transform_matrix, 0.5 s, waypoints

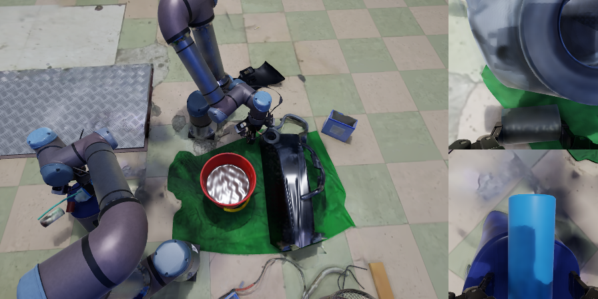R -380 -103 168, 10 -20 -97, 78 -58 20, 87. L 249 282 15, -9 0 -100, -1 -100 0, 67. Camera 179 -367 1136, -4 45 -89, 100 9 0
right matrix: 0.611 0.785 0.103 -0.380 0.785 -0.585 -0.203 -0.103 -0.099 0.204 -0.974 0.168; gripper: 0.087
left matrix: 0.996 -0.008 -0.086 0.249 -0.008 -1.000 -0.001 0.282 -0.086 0.002 -0.996 0.015; gripper: 0.067

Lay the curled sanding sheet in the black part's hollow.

right matrix: 0.616 0.782 0.100 -0.380 0.781 -0.588 -0.209 -0.102 -0.105 0.207 -0.973 0.201; gripper: 0.088
left matrix: 0.996 0.001 -0.089 0.245 0.000 -1.000 -0.002 0.282 -0.089 0.002 -0.996 0.048; gripper: 0.027
